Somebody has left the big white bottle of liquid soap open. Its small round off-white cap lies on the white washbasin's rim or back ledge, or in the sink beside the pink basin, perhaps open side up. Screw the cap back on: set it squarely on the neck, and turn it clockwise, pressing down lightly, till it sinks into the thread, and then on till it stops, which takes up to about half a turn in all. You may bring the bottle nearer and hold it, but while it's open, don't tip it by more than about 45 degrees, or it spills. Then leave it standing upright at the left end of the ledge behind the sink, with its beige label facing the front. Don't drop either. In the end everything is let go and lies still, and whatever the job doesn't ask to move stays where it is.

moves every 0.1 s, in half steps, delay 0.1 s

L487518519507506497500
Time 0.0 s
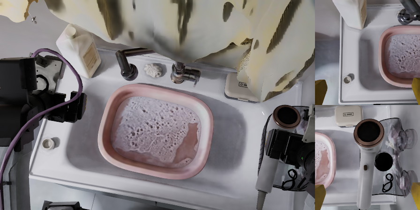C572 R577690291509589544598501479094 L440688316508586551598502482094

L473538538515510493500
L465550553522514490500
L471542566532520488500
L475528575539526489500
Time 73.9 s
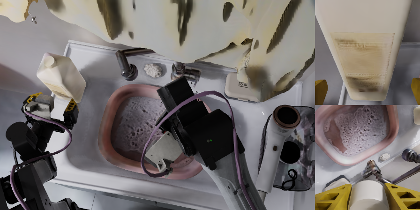C572 R506691299484594529422470554035 L424740335519524595598499480093

hold
L499498513504500500500
L500500524506502499500
L500498533508502499500
L502490539513502499500
L507484541515502500500
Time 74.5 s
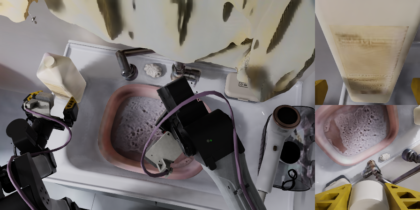C572 R506691299484594529422470554035 L423743338520524595598498480093

L510484542513500501500
L506484528511498500500
L501482526511496500500
L498488525508494499500
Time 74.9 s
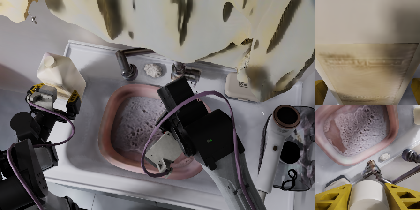C572 R506691299484594529422470554035 L425742343523520595597499477093

L501492526508494499500
L502492519505496498500
L500492515505494498500
L499490518505496498500
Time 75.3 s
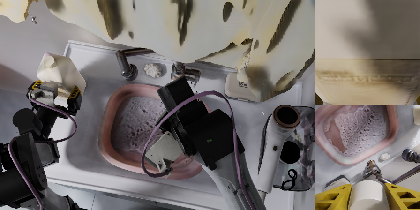C572 R506691299484594529422470554035 L425742346522518596597500477093

L502494519505496498500
L503494521505496498500
L502494514505496498500
L500494511504496498500
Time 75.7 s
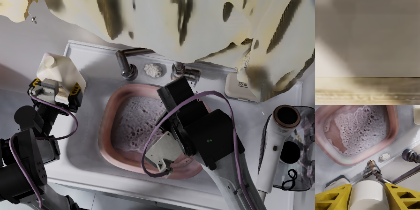C572 R506691299484594529422470554035 L426742349523517596597500477093

L498492505504494498500
L498494505502496499460
L499496503502496499460
L497496503502496499460
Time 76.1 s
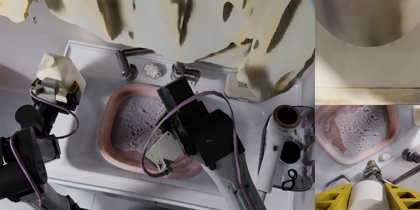C572 R506691299484594529422470554035 L426742350522516596597500477080

L497496503502496499460
L499496503502496499460
L498496501
L498496501
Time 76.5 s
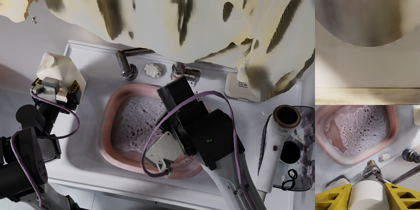C572 R506691299484594529422470554035 L426742350521516596598500479080

L497496499
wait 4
L498466501
L498436501
L503418488502506499490
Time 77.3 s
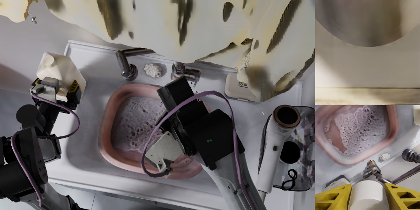C572 R506691299484594529422470554035 L426742350520517596598499480080

L509400476505512502490
L527400457513526505490
L539398441521536508490
L539406451526536510490
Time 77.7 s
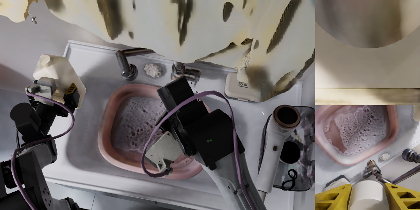C572 R506691299484594529422470554035 L426739344521526594598492480080

L559418451529544511490
L572422450534550513490
L575422448535550515490
L588418451541554517490
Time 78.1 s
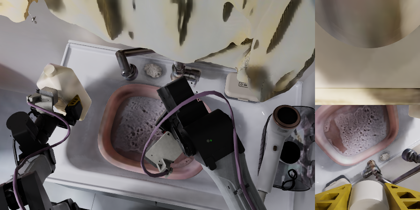C572 R506691299484594529422470554035 L431738336533528590595488469080

L596416459544554520490
L597418463545554521490
L608424462544556520490
L609428464544556520490
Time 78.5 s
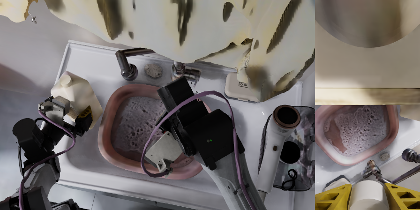C572 R506691299484594529422470554035 L442737329546525585588493454080

L607430465544554520490
L607432465544552520490
L607436460543550518490
L603438462542550516490
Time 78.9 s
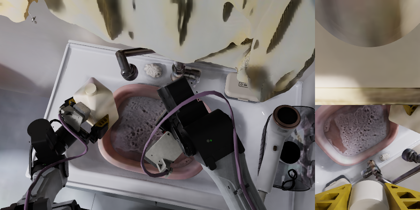C572 R506691299484594529422470554035 L457736324562524575577501436080

L600438464542548514490
L596438470542544514490
L594434470543542513490
L593432473544542511490
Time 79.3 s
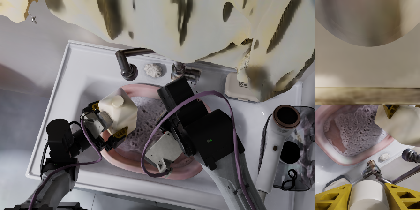C572 R506691299484594529422470554035 L472737317575526561562507422080

L590428477545540508490
L587424483546538505490
L566420494545530502490
L558416502545528497490
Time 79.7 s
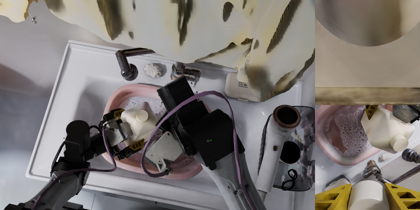C572 R506691299484594529422470554035 L484740310583530548546513412080

L552414507544524495490
L554416508541524494490
L553414507541526494490
L547414507540524491490
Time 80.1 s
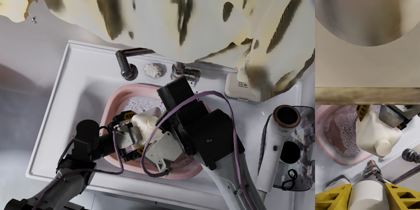C572 R506691299484594529422470554035 L490740308585532542538517409080

L542414510540520491490
L539414509539520489490
L540412510538520487490
L540412510538520487490
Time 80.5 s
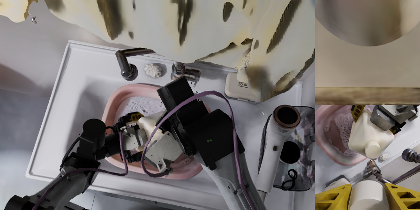C572 R506691299484594529422470554035 L493740307586534538533519408080

L540412510538520487490
L534410511537518485490
L530410513536516483490
L524410515536514483490
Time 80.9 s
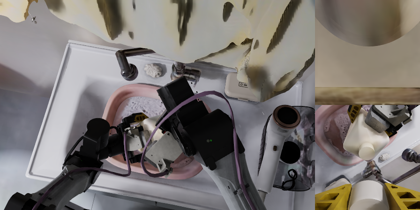C572 R506691299484594529422470554035 L495741306587535536530521407080

L524410515536514483490
L524410515536514483490
L526410514534514482490
L524414513532514483490
L520428504528512485490
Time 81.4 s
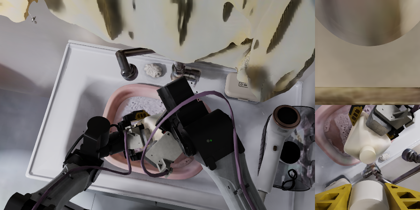C572 R506691299484594529422470554035 L496737308587532537530525408080

L514446498523510487490
L508466494514508492490
L504482498506504495490
L499496503
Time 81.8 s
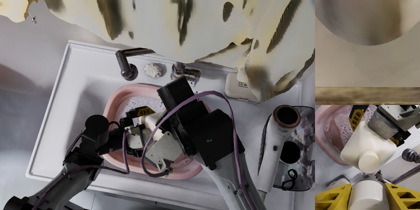C572 R506691299484594529422470554035 L499730308591523534526532409080

L498500505
L496502506
L496504506
L496504506
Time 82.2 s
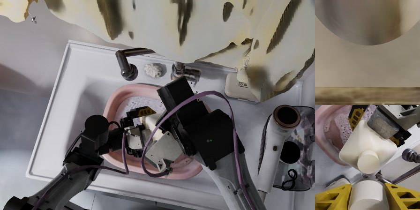C572 R506691299484594529422470554035 L499729308592522533525533409080

L497504503
L497504503
L499504503
L499504503
L499504503
L497502503
L499502503
hold
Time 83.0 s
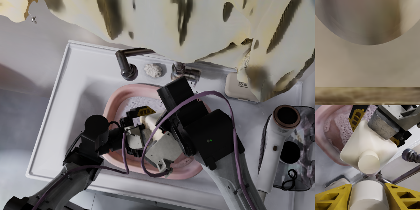C572 R506691299484594529422470554035 L499729308591522534526533409080

hold
R491508495502502499490
R486516493
R486516493
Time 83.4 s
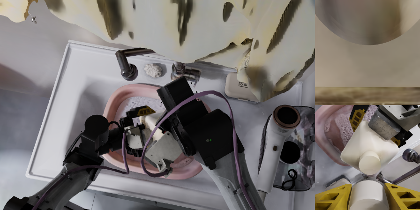C572 R506692299485595529422471555035 L499729309591522535526533409080

R484504494507502501490
R485496496511502504490
R485496496512500503490
R488496497510500502490
